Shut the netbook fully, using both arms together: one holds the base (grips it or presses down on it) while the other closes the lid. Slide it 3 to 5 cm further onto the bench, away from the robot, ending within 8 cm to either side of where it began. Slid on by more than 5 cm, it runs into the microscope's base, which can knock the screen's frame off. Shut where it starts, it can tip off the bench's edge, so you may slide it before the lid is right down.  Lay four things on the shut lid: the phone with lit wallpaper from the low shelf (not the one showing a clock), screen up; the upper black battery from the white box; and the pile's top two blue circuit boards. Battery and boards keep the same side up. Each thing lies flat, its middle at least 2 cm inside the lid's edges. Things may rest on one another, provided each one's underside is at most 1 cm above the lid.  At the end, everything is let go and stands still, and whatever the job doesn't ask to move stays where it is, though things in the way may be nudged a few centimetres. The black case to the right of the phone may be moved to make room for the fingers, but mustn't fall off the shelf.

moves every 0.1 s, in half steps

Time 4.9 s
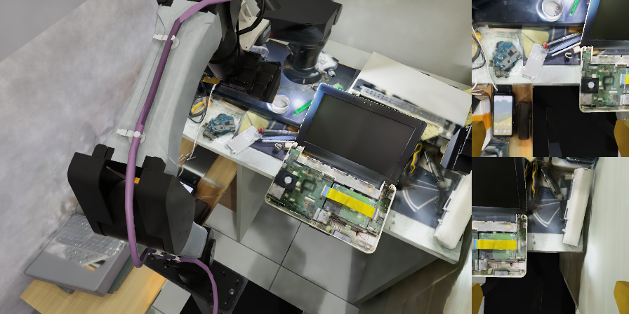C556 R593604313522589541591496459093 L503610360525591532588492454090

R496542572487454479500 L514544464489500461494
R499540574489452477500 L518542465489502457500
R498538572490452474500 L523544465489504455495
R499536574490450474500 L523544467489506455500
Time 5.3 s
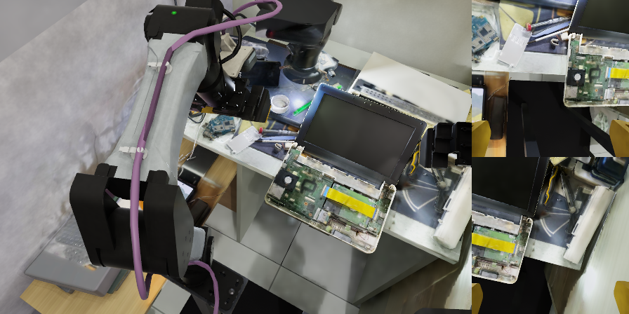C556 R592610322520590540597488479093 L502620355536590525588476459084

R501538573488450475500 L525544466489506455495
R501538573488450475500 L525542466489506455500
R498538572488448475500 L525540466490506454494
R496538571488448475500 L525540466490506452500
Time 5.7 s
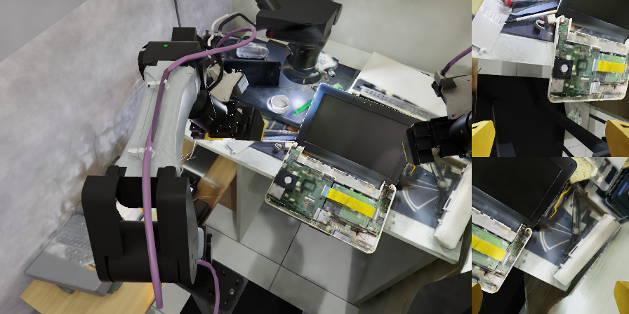C556 R591616334519590538597476508093 L503633349553584514582454466077

R493538569488448475500 L523538467490506452495
R493538569488448475500 L523538467490506452500
R494536571489448477500 L523540467490506452495
R495532573490446476500 L523544467488504453500
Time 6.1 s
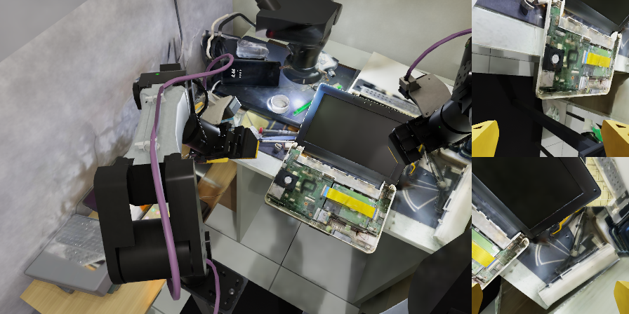C556 R589624343518592535589470534093 L503643344567574508573437472071

R496528577492446475500 L523546465487504451495
R495520579494446474500 L521544466487502451500
R492518583494446474500 L522546468487502451493
R492520583494446474500 L525546471488500453494
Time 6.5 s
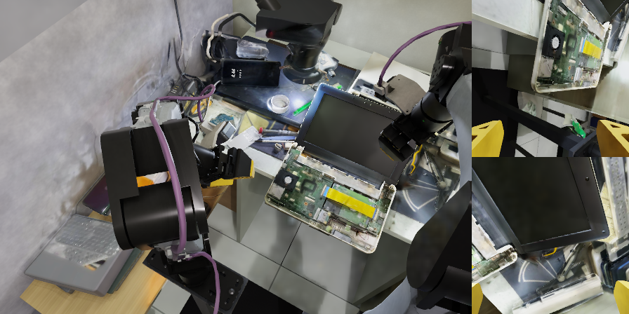C556 R587631353517593534574465557093 L505655338579561500560422481064

R492526583492446475500 L535548475492500458500
R491530581490448476500 L542548481496498463500
R495536575494454479500 L553544492502496471500
R497542568494460481500 L559540502506496478500
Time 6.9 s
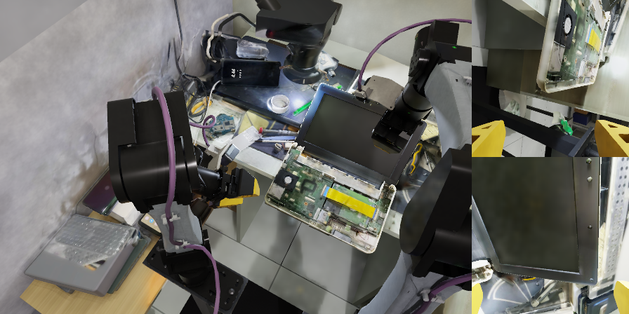C556 R586638363518593532555463575093 L510666333586551496550415485062

R502550553494472490500 L558526509506496483500
R505548545493482494500 L545514516502492484500
R506540536495490498500 L533502517499490486500
R505532528491494504500 L532498511494492485500
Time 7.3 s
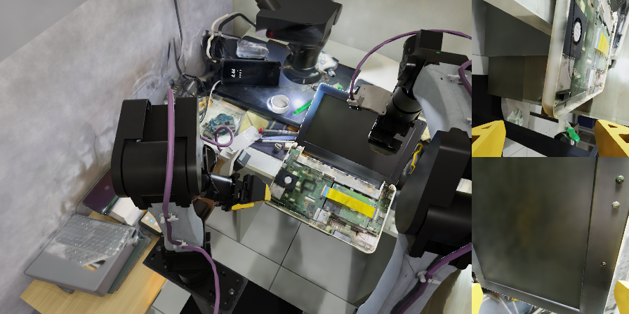C556 R587646368517594529548466581093 L515671334586551499549415481062

R503526523490496506500 L532496505494494485500
R502526516486496508500 L532494498492496486500
R496528500482496509500 L525492497492496486500
R493530492480496510500 L525490497492496486500
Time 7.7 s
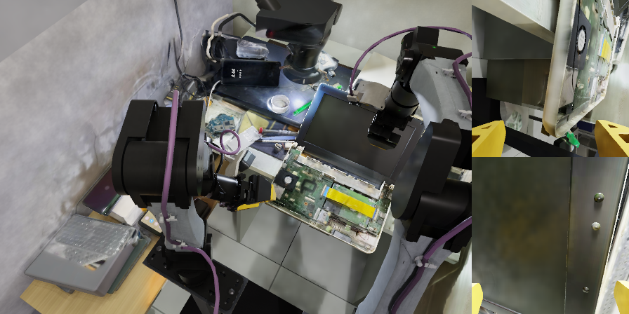C556 R588649373517595527548468582093 L518673335587550500549415482062

R491530488479498513500 L524490495493498488500
R491528488479498513500 L527492492493498488500
R491530488480498514500 L526492494493500488500
R492530486480498514500 L524490495495500487500
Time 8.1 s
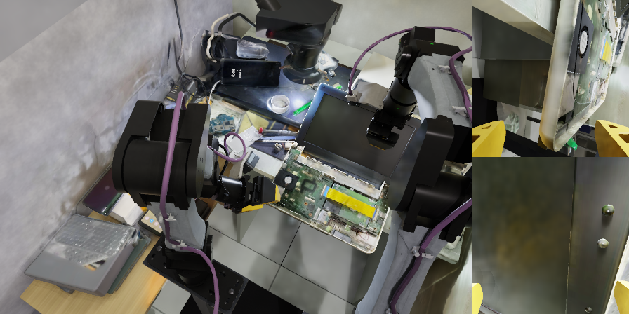C556 R588651374515596522548473584093 L521674335587549500549414483062

R492524484482498514500 L518488497496500489500
R493518481485498512500 L512490491494500490500
R493514481488498509500 L508490488492500490500
R493512483490498508500 L507490486492502490500
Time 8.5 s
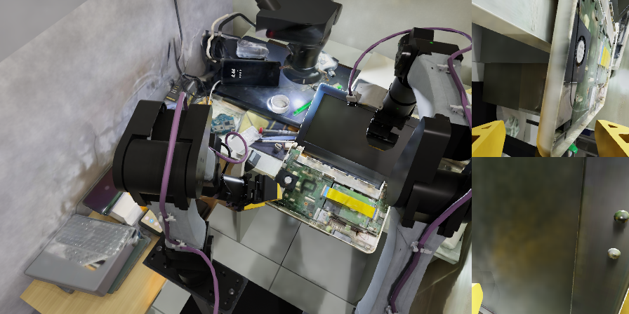C556 R588652374513597520548477584093 L522674336587549502548414483062

R492512484490498508500 L509490486492502490500
R493512483490498508500 L509490486492502490500
R493512483490498508500 L509490486492502490500
R492512484490498508500 L509490484492502490500
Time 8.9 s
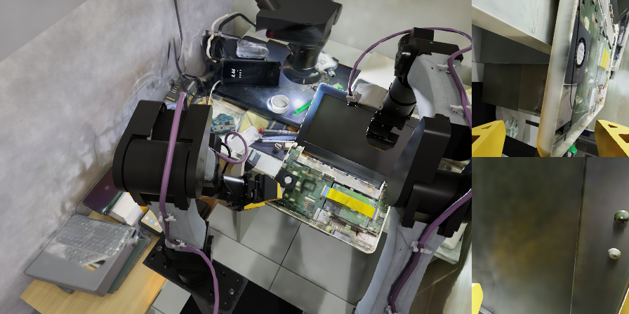C556 R588652374513597520548477584093 L522674336587549502548414483062

R492512484490498508500 L509490484492504490500
R492512484490498508500 L509490484492504490500
R492512486490498508500 L509490484494504490500
R492512486490498508500 L509490484494504490500
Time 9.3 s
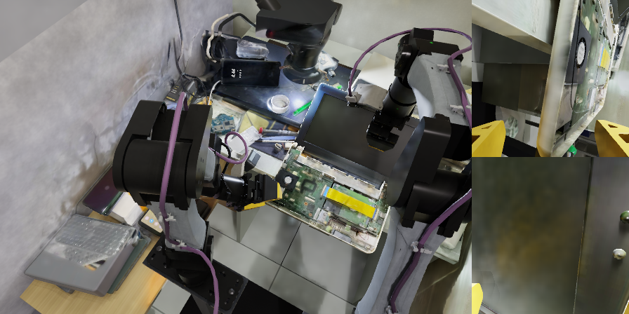C556 R588653373512597519548478585093 L522674336587549502548414483062

R495510487492500507500 L509490484492504490500
R496510491494500507500 L509490484492504490500
R497510493494500507500 L508490482492504490500
R497510493494500507500 L508490482492504490500
R497510493494500507500 L508490482492504490500
R497510493494500507500 L508490482492504490500
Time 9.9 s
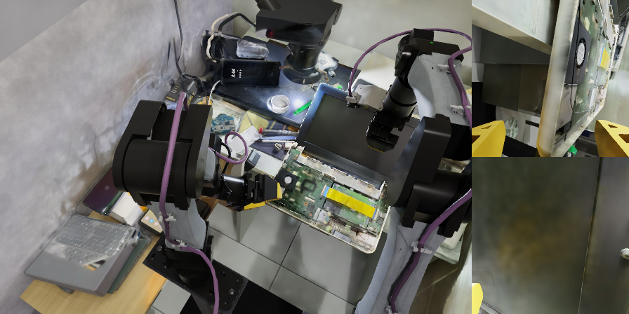C556 R587653373511598518548479585093 L522674336587549502548414483062

R497510493494500507500 L508490482492504490500
R497508493495500504500 L507492484493504492500
R498504494 L505494485493502494500
R497500497 L503496490496502495500
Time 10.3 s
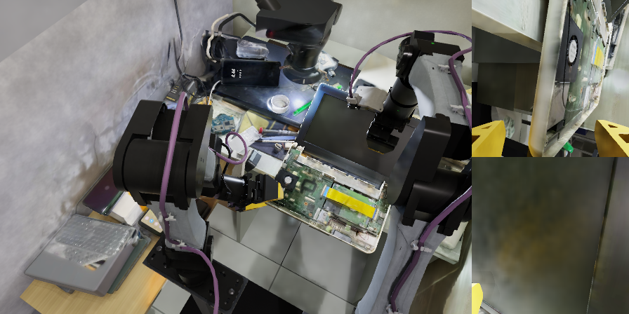C556 R587654372510598516549482585093 L523673336589546501546413483062

L501498491
L502498493
L500498496
L500500496
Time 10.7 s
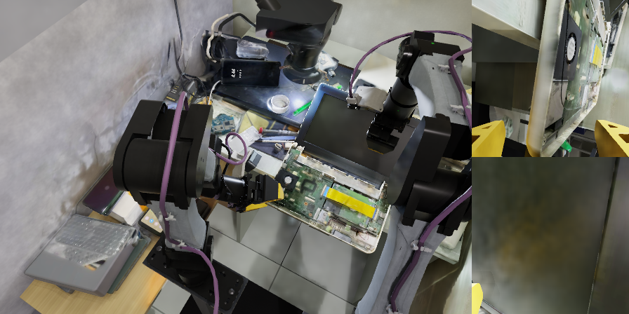C556 R587654372509598516549482585093 L523673335589545501545412484062

L500500496497500499460
L500500496497500499460
L500498496498500501460
L501496497499502498477
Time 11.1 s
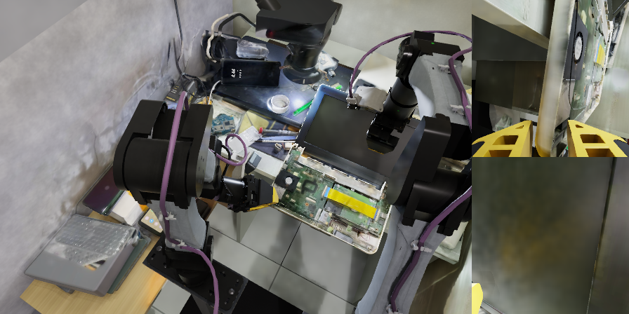C556 R587654372509598516549482585093 L523673334589546500545412485021

L502494499499502498480
L502494499499502498480
L503494501499500498480
R491494488 L503500501
R484488476 L503504501
R474470456498500501500
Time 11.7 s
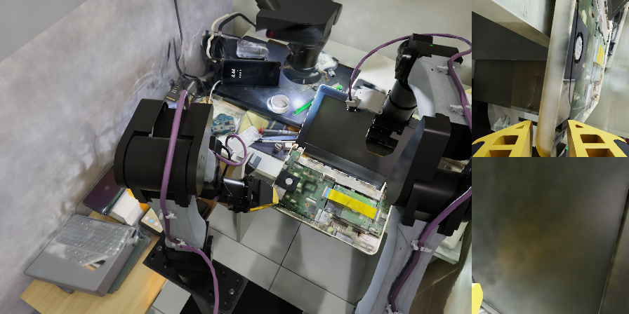C556 R587655370509599514549484586093 L523673334589545499544411486021

R470442445501500502500
R459424430 L501500508
R450418419499500503500 L501496514507500502490
R448426417 L500496515507500502490
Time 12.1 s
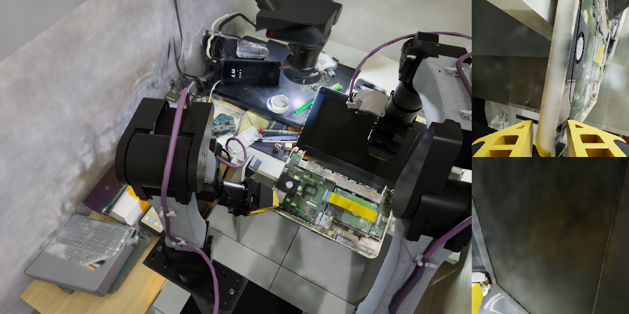C556 R585650365509598516548482586093 L523674332589545498544411488020

R442438409493502503500 L500496515507500502490
R437452400489502504500 L500496515507500502490
R433456391487502505500 L500496515507500502490
R428466382485502506500 L500496515507500502490
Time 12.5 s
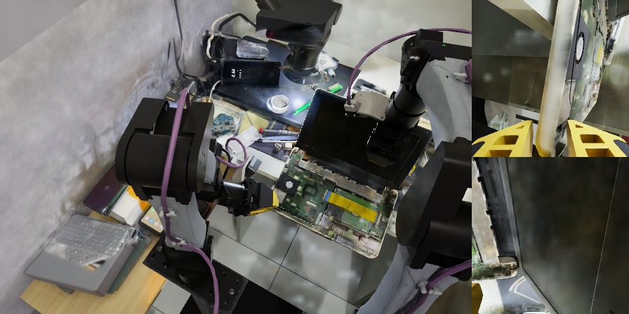C556 R579641355510598518548480585093 L523674332589545498544411488020

R426476379483502507500 L500496515507500502490
R426486379481502507500 L500496515507500502490
R426500379480502510500 L500496515507500502490
R428514378480502510500 L500496515507500502490
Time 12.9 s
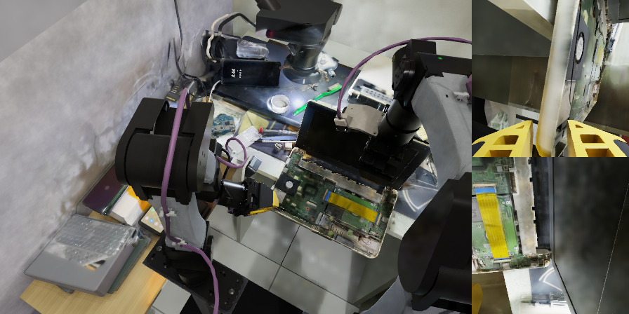C556 R571638342509598516548482586093 L523674332589545498544411488020

R438518393482502509500 L500496515507500502490
R442528398482504509500 L501496513507500502490
R446536403484504508500 L501498513
R455534419484504508500 L501498513
